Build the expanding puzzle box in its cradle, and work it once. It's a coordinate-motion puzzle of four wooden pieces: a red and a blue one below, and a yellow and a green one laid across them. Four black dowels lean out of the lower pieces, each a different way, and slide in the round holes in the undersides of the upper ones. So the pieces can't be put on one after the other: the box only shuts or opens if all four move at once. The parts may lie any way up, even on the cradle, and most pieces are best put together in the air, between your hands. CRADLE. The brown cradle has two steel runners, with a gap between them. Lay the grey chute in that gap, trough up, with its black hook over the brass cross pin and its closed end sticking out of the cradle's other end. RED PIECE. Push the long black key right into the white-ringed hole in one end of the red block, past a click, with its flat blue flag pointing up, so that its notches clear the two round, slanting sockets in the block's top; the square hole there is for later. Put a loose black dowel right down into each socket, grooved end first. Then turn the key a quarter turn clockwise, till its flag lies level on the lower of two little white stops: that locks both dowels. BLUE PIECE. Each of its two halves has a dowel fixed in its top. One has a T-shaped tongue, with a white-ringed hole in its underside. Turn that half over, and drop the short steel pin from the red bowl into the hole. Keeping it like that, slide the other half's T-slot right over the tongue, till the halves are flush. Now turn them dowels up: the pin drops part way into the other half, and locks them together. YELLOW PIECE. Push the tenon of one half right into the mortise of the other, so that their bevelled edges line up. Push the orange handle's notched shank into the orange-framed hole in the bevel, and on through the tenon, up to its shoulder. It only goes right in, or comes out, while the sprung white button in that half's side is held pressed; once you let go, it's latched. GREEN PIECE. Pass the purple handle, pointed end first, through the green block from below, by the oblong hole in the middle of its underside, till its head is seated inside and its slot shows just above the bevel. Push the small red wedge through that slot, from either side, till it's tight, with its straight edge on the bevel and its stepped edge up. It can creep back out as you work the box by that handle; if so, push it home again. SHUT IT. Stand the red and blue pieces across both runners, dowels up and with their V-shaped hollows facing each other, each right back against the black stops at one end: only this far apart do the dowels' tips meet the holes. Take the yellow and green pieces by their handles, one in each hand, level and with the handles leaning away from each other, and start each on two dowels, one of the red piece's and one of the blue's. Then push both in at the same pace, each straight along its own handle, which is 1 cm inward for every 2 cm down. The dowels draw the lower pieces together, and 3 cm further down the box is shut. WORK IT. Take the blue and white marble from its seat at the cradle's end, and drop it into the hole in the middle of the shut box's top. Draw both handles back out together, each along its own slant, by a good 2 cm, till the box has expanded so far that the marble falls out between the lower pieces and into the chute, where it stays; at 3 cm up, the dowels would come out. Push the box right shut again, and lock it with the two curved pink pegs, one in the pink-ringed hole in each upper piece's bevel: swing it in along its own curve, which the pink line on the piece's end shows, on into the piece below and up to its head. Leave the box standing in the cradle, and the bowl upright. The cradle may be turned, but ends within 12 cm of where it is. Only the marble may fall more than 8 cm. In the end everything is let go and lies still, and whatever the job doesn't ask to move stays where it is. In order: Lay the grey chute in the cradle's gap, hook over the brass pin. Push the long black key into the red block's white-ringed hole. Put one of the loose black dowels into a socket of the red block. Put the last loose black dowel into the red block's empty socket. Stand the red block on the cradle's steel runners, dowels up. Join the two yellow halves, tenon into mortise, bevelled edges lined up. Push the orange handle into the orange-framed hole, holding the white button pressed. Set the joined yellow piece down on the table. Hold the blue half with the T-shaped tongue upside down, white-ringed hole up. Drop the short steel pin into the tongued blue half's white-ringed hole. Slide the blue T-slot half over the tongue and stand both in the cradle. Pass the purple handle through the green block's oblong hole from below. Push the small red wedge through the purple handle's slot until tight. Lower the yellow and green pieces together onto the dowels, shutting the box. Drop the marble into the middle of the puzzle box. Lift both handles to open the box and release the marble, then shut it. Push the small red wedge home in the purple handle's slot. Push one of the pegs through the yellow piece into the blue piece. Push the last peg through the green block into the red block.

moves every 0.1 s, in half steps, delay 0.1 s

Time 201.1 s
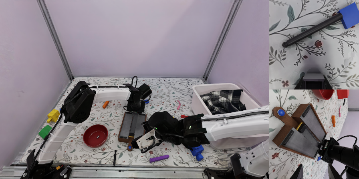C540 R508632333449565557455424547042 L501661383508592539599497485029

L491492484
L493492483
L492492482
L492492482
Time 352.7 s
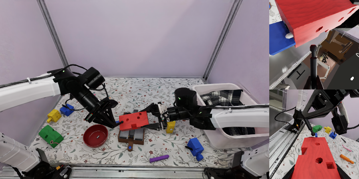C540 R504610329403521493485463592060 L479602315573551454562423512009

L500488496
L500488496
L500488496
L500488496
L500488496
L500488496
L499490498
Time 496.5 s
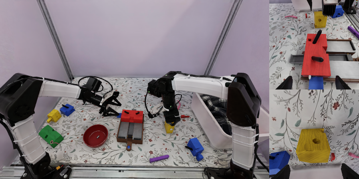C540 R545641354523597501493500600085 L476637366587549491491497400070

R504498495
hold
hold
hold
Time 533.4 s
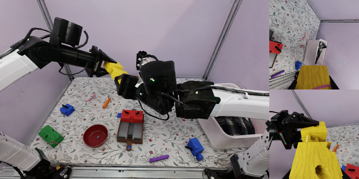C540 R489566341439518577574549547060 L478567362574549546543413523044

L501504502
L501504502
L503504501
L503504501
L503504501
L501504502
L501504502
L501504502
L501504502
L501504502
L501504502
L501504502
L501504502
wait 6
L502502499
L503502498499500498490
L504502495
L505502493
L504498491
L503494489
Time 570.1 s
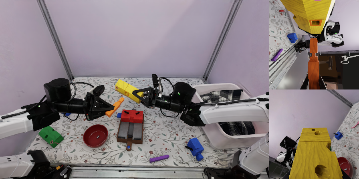C540 R499593352405493531512583554060 L478594328599511500511402485015

hold
L499504498
L499506498
L499506498
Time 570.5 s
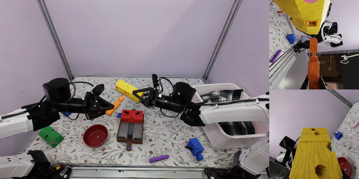C540 R499593352405493531512583554060 L478593328600510501510402484015

L498506497
L498508497
L498508497
L499508498
L499508498
L498508497
L498508497
L498508497
L498508497
L499508498
L498508497
L499508498
L499506498
L499506498
L499506498
L499506498
L499506498
L499506498
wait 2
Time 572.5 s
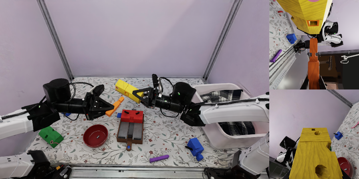C540 R499593352405493531512583554060 L478593328599510501510402484015

hold
hold
hold
R499500498
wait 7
L501500502
L503500505
L505498509
L508498514
L511496519
L512492521499500498490
L513482523
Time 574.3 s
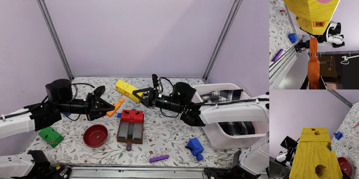C540 R499593352405493531512583554060 L479596329599512501512402487015

L510474517503500494490
L510468517505502493490
L509464516505502493490
L509462516507502492490
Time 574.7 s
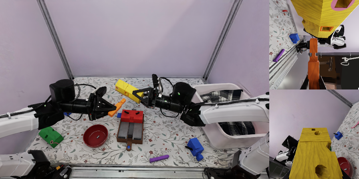C540 R499593352405494531512583554060 L479597331599513501513401489015

L510464513507502492490
L508464509508502493490
L508466509506500494490
L505466509506500494490
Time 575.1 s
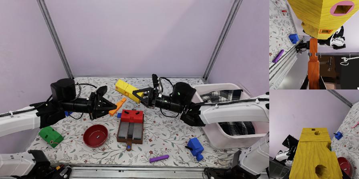C540 R499593352405493531512583554060 L480597332599512500512401489015

L505468509506500494490
L505470509506500494490
L505470509506500494490
L505470509506500494490
L505470509506500494490
L505470509506500494490
L505472509506500494490
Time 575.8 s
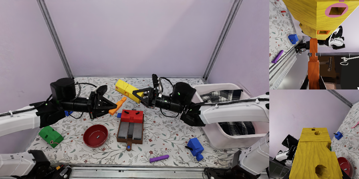C540 R499593352405493531512583554060 L480595332599511500511401488015

L503482505
L501492502
hold
hold
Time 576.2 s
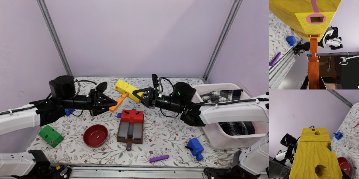C540 R499593352405493531512583554060 L481593333600509501509401486015

hold
L502498499
L503498498
L505498497
L506498499499500498490
L507498501
L507500505
L507500508
L506500510
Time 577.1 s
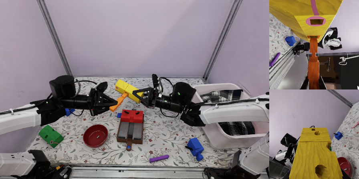C540 R499593352405493531512583554060 L481593333600509501509401487015

L505498509501498497490
L507496508
L505496509
L505500509
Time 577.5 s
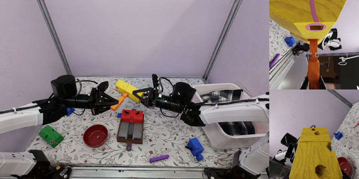C540 R499593352405493531512583554060 L482593334600508501508401487015

L504498507
L504498507
L503498505
L503498505
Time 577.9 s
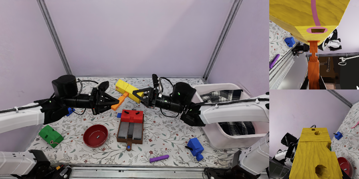C540 R499593352405493532512583554060 L482593335600508501508401487015

L502498503
L502498503
L502498503
L502498503
L502498503
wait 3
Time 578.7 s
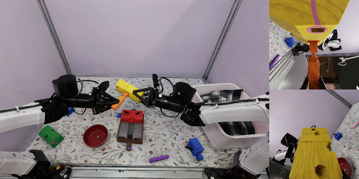C540 R499593353406493532512583554060 L482593335600508501508401487015

hold
R496500493500496500490 L501498506503498501490
R493500488500494500490 L502500512
R492502482500490500490 L503500517504496500490
R488504475499488498490 L504502519506496499490
R485504465499484498490 L502502520509494500490
R482506460501482497490 L501502522509494500490
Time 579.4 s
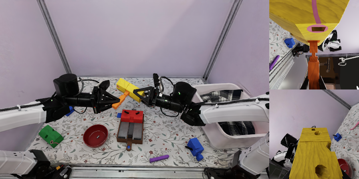C540 R499593354406493534513583554060 L483592336600508501508401487015

R481506458501480497490 L503500526508496502490
R480506456501480497490 L507500528506496503490
R480506456501478497490 L507498528506496506490
R479506450501476497490 L508498527503496505490
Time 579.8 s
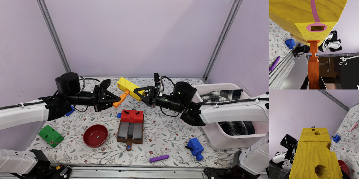C540 R500593355407493536514583553060 L484592338600508500508401485015

R476506445501474497490 L511496524503494505490
R475508443501472497490 L512498521503494505490
R473508439500472496490 L513498523502492503490
R471508436500470496490 L513500527503488501490
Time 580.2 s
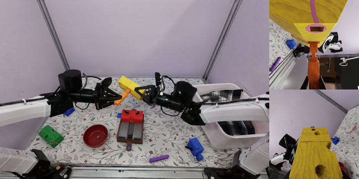C540 R501592357408492538515583553060 L484592340600510500510401486015

R471508436500470496490 L513502527503488498490
R500500500500500500490 L500500500500500500490
R500500500 L500500500
R497500495
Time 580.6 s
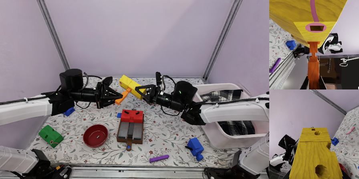C540 R502592358409492540516583553060 L485592341599510500510401486015

R496500493
R493502488 L500500504502502499490
R491502484500492500490 L499500510
R488502479500490500490 L499502514503504498490
R487502473499486498490 L499502519505506497490
R483504466501484497490 L500502521507506496490
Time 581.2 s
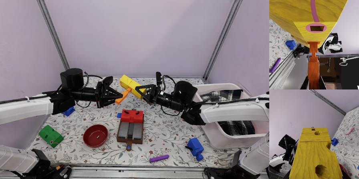C540 R502592358409492541517583553060 L485592342600510499510401486015

R479504459501480497490 L498502522507506496490
R476504454501478497490 L498500522510504497490
R475504452501476497490 L501498522507502501490
R474502450502476499490 L503496526507502505490
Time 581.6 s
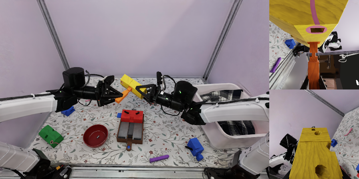C540 R502593359410493543518583552060 L485592344599508493507401485015

R473502448502474499490 L506494527507502508490
R472504447501474497490 L509494525503498510490
R470508441500472496490 L513498523500494509490
R468512438500470496490 L513502520499492507490
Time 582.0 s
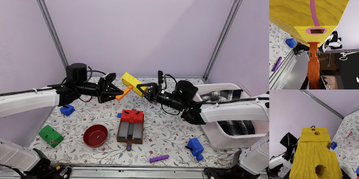C540 R504591361411491545518583553060 L486591346599511490509402484015

R467512436500468496490 L515504523502486503490
R466512434499468494490 L517504527502482499490
R465512433499468494490 L517504527502482499490
R462514427499464494490 L516506532504480495490
